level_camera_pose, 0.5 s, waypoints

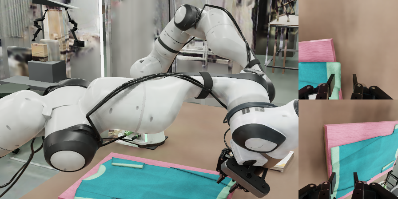R 212 563 1027, -37 77 52, -80 -54 24, 38. L 297 652 1220, -7 99 -15, 88 -1 -47, 38. Camera 776, 0 30 95, 100 0 0
R553641507463577552420446524038 L574663555493599485588499453038

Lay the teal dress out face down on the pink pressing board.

R553640507464577552420446524039 L575663555493599485588499453038
